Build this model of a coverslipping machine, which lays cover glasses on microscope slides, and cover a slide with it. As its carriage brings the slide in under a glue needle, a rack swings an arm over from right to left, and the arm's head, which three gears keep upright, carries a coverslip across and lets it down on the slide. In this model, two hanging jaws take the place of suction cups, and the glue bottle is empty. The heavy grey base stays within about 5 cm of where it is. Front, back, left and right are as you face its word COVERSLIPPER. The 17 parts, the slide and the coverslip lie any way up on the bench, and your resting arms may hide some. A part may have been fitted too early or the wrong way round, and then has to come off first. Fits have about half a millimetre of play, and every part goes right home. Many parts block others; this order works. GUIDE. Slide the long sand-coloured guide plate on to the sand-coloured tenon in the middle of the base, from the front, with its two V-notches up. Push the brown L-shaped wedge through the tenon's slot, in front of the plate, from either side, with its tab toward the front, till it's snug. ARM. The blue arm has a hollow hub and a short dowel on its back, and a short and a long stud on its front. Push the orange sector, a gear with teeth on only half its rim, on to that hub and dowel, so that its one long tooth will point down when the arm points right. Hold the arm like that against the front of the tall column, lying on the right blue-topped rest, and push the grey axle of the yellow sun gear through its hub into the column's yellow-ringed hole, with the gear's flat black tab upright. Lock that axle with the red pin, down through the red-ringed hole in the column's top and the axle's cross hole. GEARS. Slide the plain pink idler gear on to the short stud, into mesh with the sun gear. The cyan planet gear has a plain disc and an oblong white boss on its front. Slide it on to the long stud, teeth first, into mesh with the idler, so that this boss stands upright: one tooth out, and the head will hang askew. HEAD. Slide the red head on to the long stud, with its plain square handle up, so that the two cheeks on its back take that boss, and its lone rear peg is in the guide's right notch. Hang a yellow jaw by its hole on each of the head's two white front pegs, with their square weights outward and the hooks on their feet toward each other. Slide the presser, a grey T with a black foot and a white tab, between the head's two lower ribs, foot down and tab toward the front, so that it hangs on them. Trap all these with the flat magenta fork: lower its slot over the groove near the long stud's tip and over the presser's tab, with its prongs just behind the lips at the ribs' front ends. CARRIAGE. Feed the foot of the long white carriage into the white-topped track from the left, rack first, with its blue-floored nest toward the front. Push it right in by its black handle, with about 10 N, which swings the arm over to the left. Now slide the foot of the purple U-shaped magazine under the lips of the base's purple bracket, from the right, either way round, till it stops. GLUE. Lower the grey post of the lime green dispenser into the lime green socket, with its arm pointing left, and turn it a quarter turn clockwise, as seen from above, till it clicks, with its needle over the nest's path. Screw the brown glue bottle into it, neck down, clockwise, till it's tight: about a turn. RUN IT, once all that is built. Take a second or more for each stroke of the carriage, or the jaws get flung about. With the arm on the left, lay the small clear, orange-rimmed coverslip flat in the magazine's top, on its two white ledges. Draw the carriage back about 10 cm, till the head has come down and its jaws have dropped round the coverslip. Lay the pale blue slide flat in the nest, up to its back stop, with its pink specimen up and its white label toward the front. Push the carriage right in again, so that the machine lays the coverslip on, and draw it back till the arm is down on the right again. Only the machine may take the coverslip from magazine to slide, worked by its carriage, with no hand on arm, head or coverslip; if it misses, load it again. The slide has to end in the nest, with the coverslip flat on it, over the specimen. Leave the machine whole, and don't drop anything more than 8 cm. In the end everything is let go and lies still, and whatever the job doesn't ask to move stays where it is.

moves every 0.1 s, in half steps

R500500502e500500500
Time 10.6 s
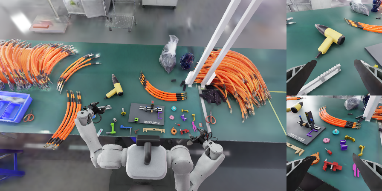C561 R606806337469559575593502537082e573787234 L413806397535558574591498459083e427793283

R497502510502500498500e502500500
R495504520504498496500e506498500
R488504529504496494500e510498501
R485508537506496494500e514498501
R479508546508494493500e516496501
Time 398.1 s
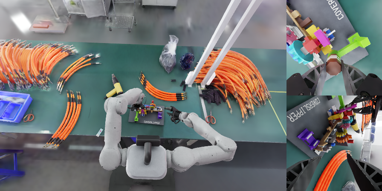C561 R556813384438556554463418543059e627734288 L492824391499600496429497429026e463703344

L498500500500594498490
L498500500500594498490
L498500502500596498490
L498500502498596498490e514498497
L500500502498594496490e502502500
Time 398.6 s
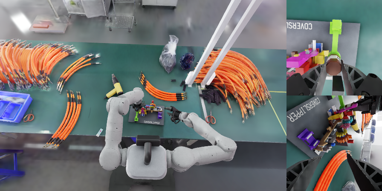C561 R556813384438556554463418543059e627734288 L491824391498600496401499514026e465703344

L500502500500594496490
L502502500500596496490
L504500500498582496490
L504500500498568496490
L502500500498556496490e514494497
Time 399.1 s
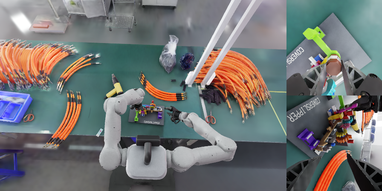C561 R556813384438556554463418543059e627734288 L491824391498600496435502576026e462704345

L502500500500550496490e526490494
L498500500500550500490
L500500500500550498490
L500500500500550498490
L500500500500550498490
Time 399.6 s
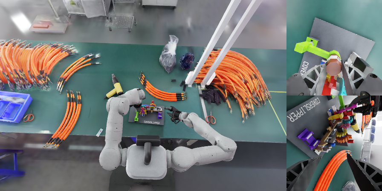C561 R556813384438556554463418543059e627734288 L491825391499600496477503597026e466703344

L502500500500550498490
L502500500500552498490e526494494
L500500500500552498490e530494494
L500498500500550500490
L500498500500550500490
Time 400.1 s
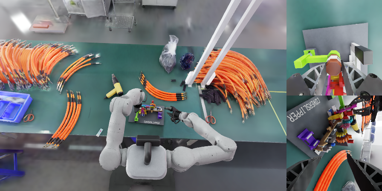C561 R556813384438556554463418543059e627734288 L491825391499600497525504597026e471702343

L500498500500550500490
L500498500498550498490
L500498500498550498490
L498500500500550498490
L500500500500550498490
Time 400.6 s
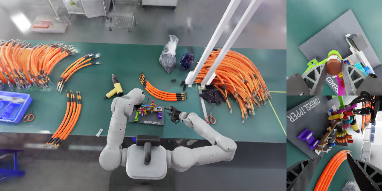C561 R556813384438556554463418543059e627734288 L491825391499600496563503577026e472702342

L500498500500550500490
L500498498500550500490
L500498498500550498490
L500498500500550498490
L498498500498548498490
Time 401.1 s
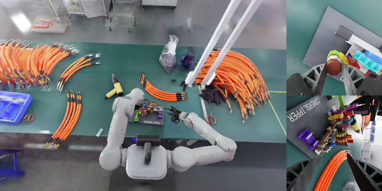C561 R556813384438556554463418543059e627734288 L492825391499600497593502536026e474701341

L500500500500500500490
L500500500500500500490
L502498498500514498490
L502498500
hold
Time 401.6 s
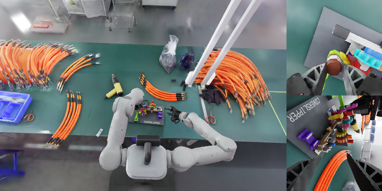C561 R556813384438556554463418543059e627734288 L492825391500600497595501531026e475701341

hold
L500500500500498500514
L500500500500496500507
hold
hold
L500484500
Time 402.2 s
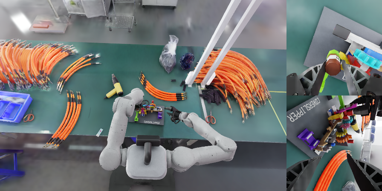C561 R556813384438556554463418543059e627734288 L492824391499600497595502532033e475700341

L500470500
L502462502
L500462502
L500464502500498500508e483480493
L500466500500498500508e482482495
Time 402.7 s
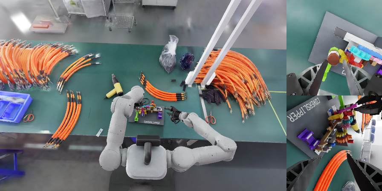C561 R556813384438556554463418543059e627734288 L492816391499600497595502532038e473695339

L502468502500500498513
L500468502500500498509
L500482500500498500505
L500494500
hold
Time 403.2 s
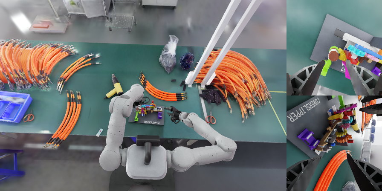C561 R556813384438556554463418543059e627734288 L492811391499600497595502533049e472692338

hold
hold
R502504500502500498500e500500500
R510510501504496494500e500500504
R520516503507488487500e499498508
R532524506509482481500e497496514
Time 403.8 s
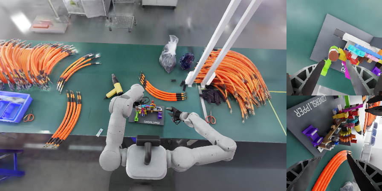C561 R559816384438559552455419537059e627734289 L492811391499600497594502533049e472692338

R542536503508478477500e497496516
R556544498508474471500e495494518
R572552493506470466500e495492520
R585556488503468464500e496490522
R601558479499468460500e494488523
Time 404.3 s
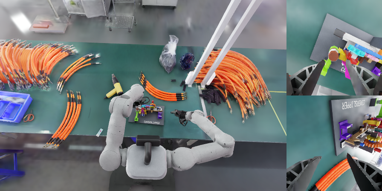C561 R577829381445574539425436516059e626732293 L492811391499600496594502533049e472692338

R620558472493468456500e493486521
R634548467487470457500e494484523
R646540464483474455500e493482521
R654526461483478455500e493482519
R654512459481482457500e493482517
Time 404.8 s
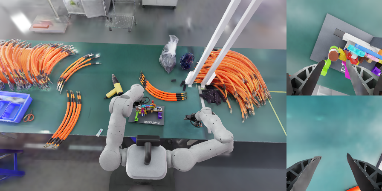C561 R613840370473595516404472500059e624728298 L492811391499600496594502533049e472692338

R648498460479486459500e493484517
R630488467481490463500e493486515
R608482472484494471500e495488512
R581482478488496479500e497490508
R549486491493498486500e498494506
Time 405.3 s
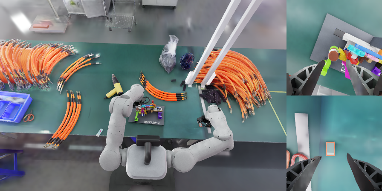C561 R642837362498600500400498495059e623725301 L492811391499600496594502533049e472692338

R518494499e498498504
R502498502
hold
hold
hold
R498512500500500500485
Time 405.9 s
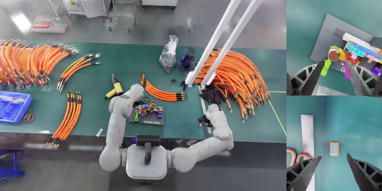C561 R643837362500600499400500495056e623725301 L492811391499600496594502533049e472692338

R498524500500500500485
R500530500500500500492
R500528500
R502526500500500500492
R502528502500500500492e488504527
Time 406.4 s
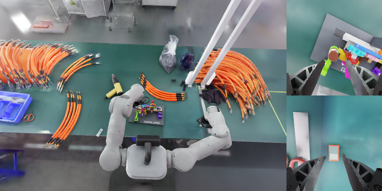C561 R642844362499600500400499495039e622728304 L492811391499600496594502533049e472692338

R500522500e488500525
R504516496
R504516500
R502514502
R500510500
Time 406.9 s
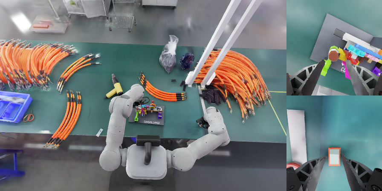C561 R643848362499600499400499495037e620729308 L492811391499600496594502533049e472692338

R498504502
R498504502
R498504502500500500464
R498504500500500500464
R494504498500498500478
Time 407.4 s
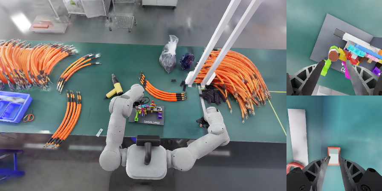C561 R643848362500600500400500496023e620729308 L492811391499600496594502533049e472692338

R494502498500498500478
R494502500500500500478
R494500500
R494496498
R496474498
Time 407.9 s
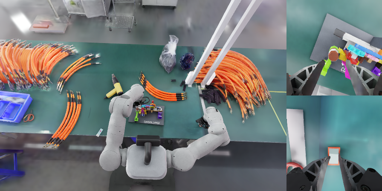C561 R642847361500600499400500495023e620728308 L492811391499600496594502533049e472692338

R502454500e505466488
R500446506e505460488
R498446504
R498466504
R498488502
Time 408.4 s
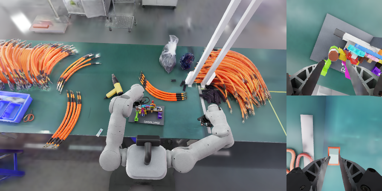C561 R643837362500600500400500496023e621722304 L492811391499600496594502533049e472692338

hold
hold
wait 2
R496500506e498500502
R486498523504498500490e497498508
R469494548510498499490e491496517
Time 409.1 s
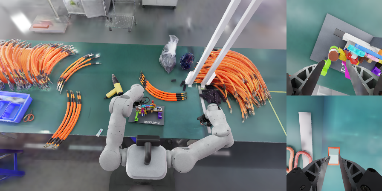C561 R641836365500600501400500496023e621721305 L492811391499600496594502533049e472692338

R447490572514498501490e488494523
R428486587518500501490e484494529
R412484594518500501490e480494533
R394482596516500501490e475494538
R380480595516502503490e471494542
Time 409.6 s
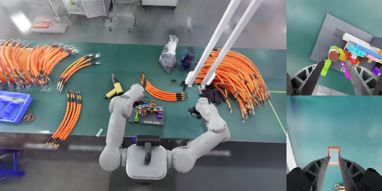C561 R620832388500599517400501498023e616720313 L492811391499600496594502533049e472692338

R367480581514504503490e469494542
R362480566510506503490e467496542
R353482548504506506490e463498543
R354484528500506504490e461498543
R352486506494506504490e461500541
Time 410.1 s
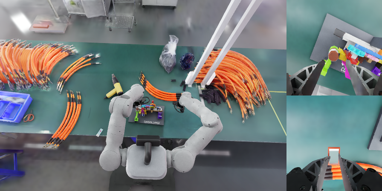C561 R585827401499598522400498506023e607718323 L492811391499600496594502533049e472692338

R357490486490506503490e460502537
R368492471486504501490e462502535
R379492456484502501490e464502531
R394490451484502501490e468502524
R410492448484498501490e471502522
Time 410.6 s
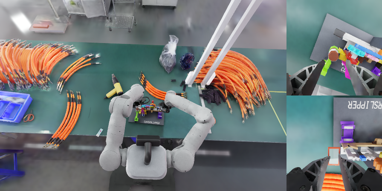C561 R555824391499600508401498511023e598719331 L492811391499600496594502533049e472692338

R429494453486498499490e475504518
R449494461488498499490e481504513
R468496476492498501490e487502509
R487500491e494502504
R494502498
